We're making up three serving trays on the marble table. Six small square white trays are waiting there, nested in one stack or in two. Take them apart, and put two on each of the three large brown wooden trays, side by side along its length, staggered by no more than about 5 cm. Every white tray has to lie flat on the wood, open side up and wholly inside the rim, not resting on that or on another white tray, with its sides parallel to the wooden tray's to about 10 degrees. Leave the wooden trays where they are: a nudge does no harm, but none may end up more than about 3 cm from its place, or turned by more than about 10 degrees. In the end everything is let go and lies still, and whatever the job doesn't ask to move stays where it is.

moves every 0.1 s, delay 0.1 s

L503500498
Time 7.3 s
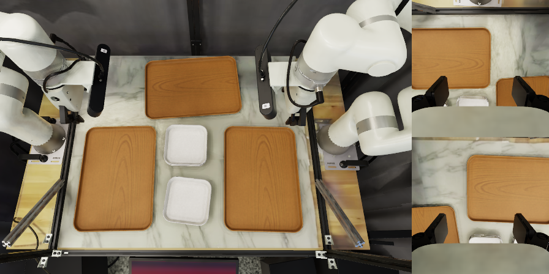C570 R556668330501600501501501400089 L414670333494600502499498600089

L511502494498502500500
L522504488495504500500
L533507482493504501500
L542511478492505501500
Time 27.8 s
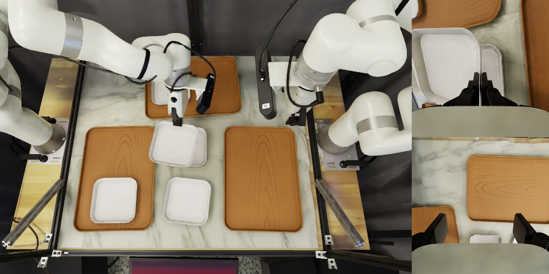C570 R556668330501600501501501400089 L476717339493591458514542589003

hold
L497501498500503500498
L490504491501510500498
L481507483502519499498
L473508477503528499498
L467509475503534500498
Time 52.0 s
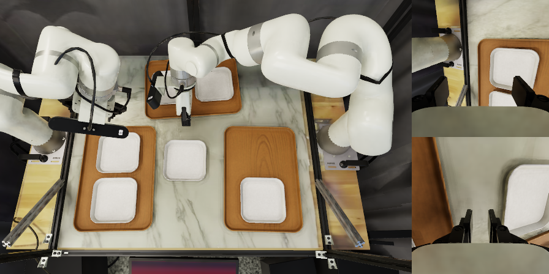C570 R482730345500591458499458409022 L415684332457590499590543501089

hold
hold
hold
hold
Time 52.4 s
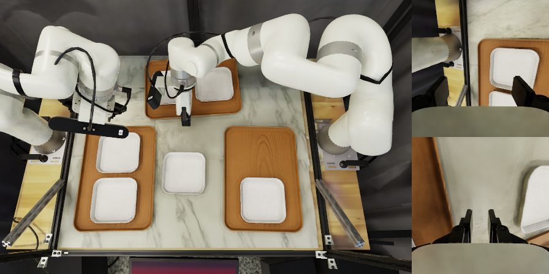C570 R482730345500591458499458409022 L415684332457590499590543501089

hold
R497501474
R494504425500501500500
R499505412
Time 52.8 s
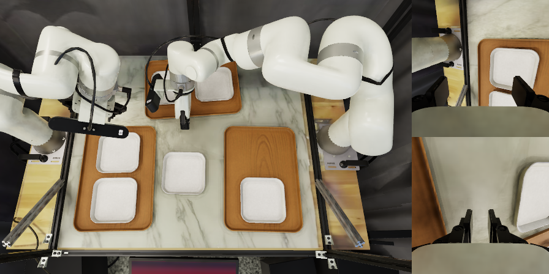C570 R481730342499591458498458409022 L415684332457590499590543501089

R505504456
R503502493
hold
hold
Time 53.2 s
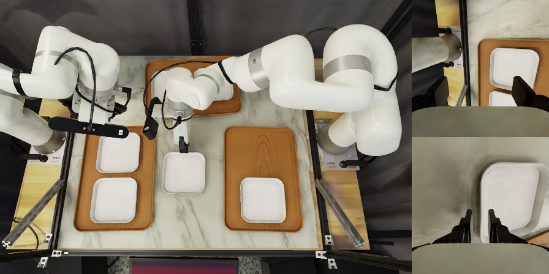C570 R481731320500591458498458409022 L415684332457590499590543501089

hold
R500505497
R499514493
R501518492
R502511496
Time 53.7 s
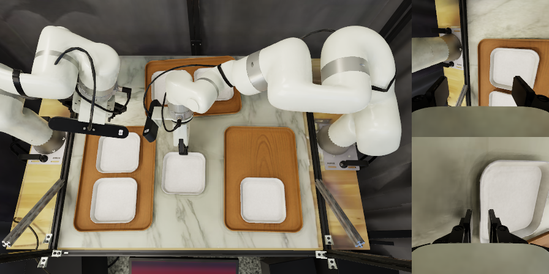C570 R480734319499591458498458409022 L415684332457590499590543501089

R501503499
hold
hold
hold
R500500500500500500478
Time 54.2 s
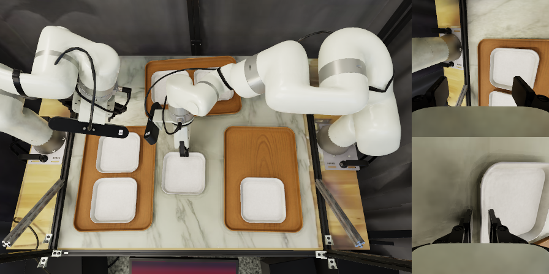C570 R480736318500591458498458409022 L415684332457590499590543501089

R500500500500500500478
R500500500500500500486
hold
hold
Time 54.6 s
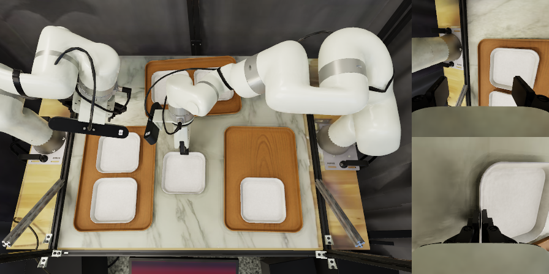C570 R480736318500591458498458409003 L415684332457590499590543501089

hold
R500487500
R500474500
R513460501500492501497
R528455501500484501497
R518472501500491501497
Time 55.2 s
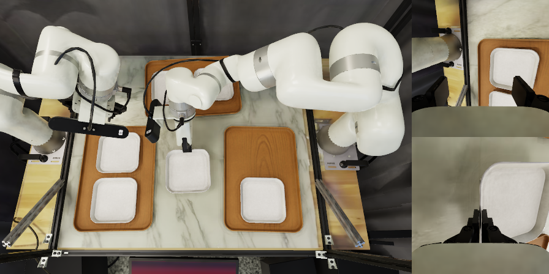C570 R485724318504591458507457410003 L415684332457590499590543501089

R504492501
R502502501
hold
hold
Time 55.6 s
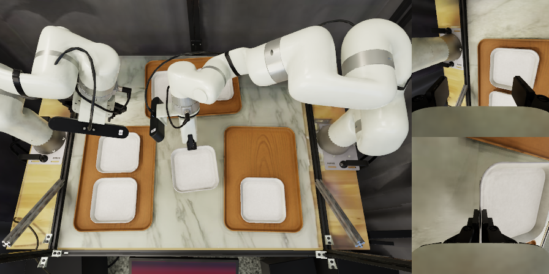C570 R488720318505591458511458410003 L415684332457590499590543501089

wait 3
R502500499501498500497
R509502497501492500497
R518503495502484501497
R526505494503478501497
R532505493503472501497
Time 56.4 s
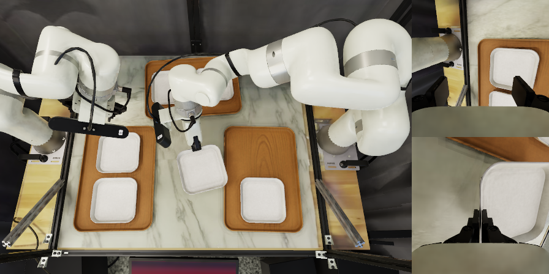C570 R493721317511592462527460412003 L415684332457590499590543501089

R537506495502468501497
R540505497502466500497
R542505499502464499497
R541504501500465499497
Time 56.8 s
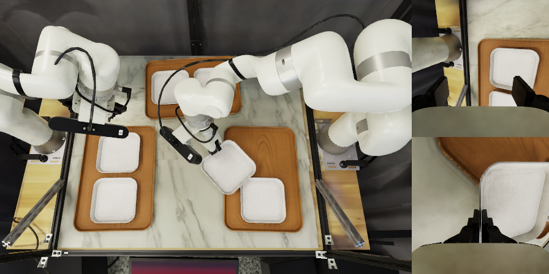C570 R507723316524593473563464431003 L415684332457590499590543501089

R540503503499466498497
R537502505500468496497
R532501506500471496497
R526500506499477497497
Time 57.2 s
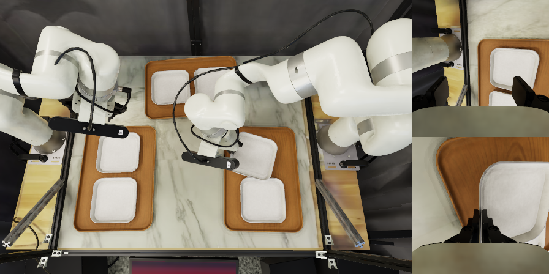C570 R525724318538592491589461478003 L415684332457590499590543501089

R520500504499483497497
R512500502500490498498
R504500501500497499497
hold
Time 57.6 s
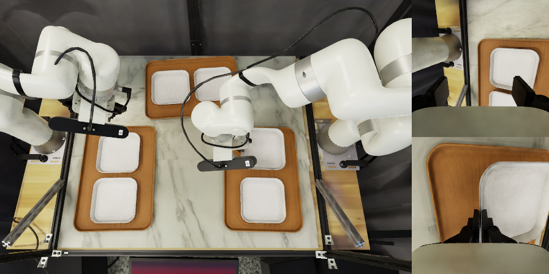C570 R531724319542591499590457497003 L415684332457590499590543501089

hold
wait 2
R500511500
R500531500
R503536500
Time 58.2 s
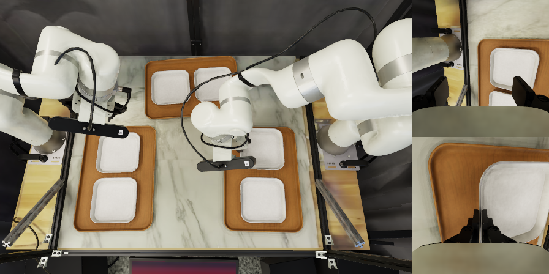C570 R530728319542591499591458497003 L415684332457590499590543501089

R505520500
R502504500
hold
hold
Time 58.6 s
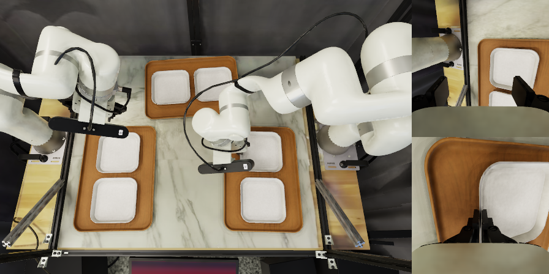C570 R532735320543590499590457497003 L415684332457590499590543501089

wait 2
R500500499500500500540
R499499499500500500540
R496492500500500500540
R493485500500500500540
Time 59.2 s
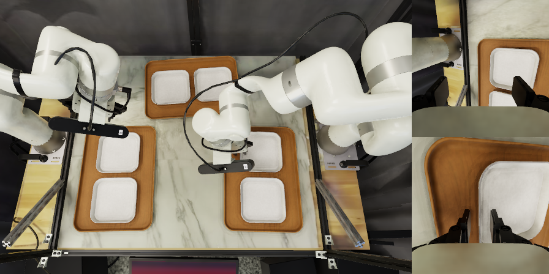C570 R532735319543590499590457497028 L415684332457590499590543501089

R507470506500500501540
R524459512500500501536
R532454513500500501521
R533455513500500500509
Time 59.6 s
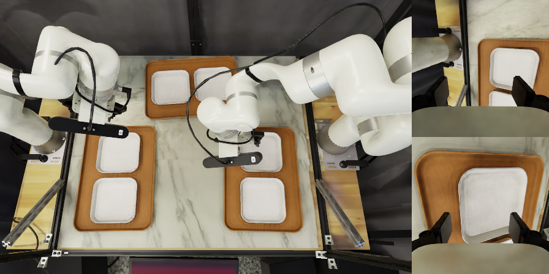C570 R537721322543590499590457498083 L415684332457590499590543501089

R532455513
R531455513
R518474507
R503493502
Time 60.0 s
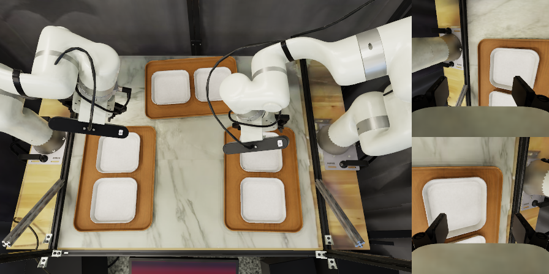C570 R550703327543590499590457498088 L415684332457590499590543501089

hold
hold
hold
hold
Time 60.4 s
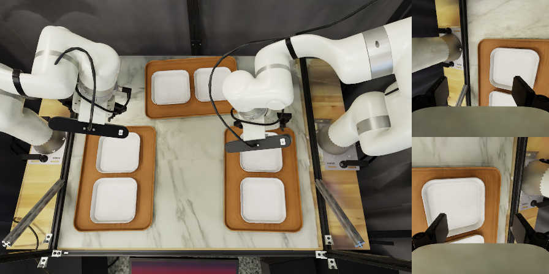C570 R550702328543590499590457498088 L415684332457590499590543501089

hold
hold
hold
hold
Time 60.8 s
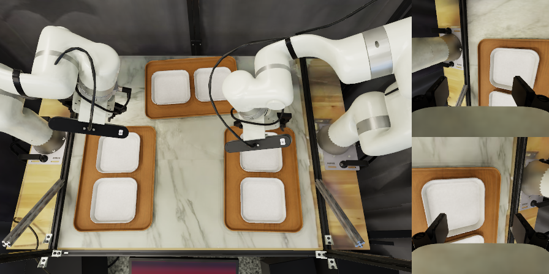C570 R550702328543590499590457498088 L415684332457590499590543501089

hold
hold
hold
hold
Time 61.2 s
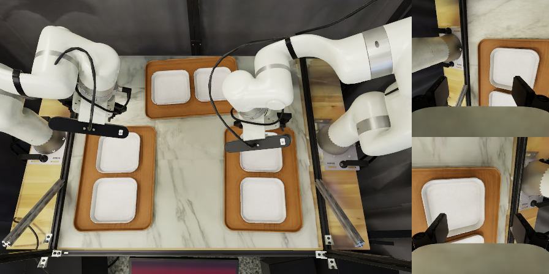C570 R550702328543590499590457498088 L415684332457590499590543501089

done
